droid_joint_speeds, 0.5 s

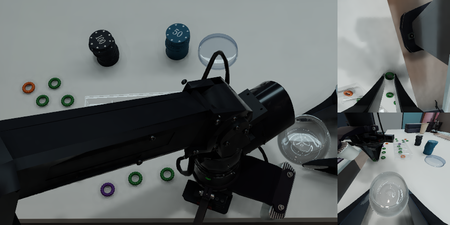R joints -3 111 52 -36 -68 -96, 289 -158 20, 0 93 -37, 100 -1 -2, 74. L joints -57 117 86 -58 -3 54, 220 -14 12, 0 0 -100, -94 35 0, 21. Camera 5 3 685, 45 6 -89, 0 -100 -7

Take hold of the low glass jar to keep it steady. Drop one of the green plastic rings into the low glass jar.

[0.00, 0.00, 0.00, 0.00, 0.00, 0.00, 0.63, 0.00, -0.01, 0.00, 0.00, -0.01, 0.01, 1.00]
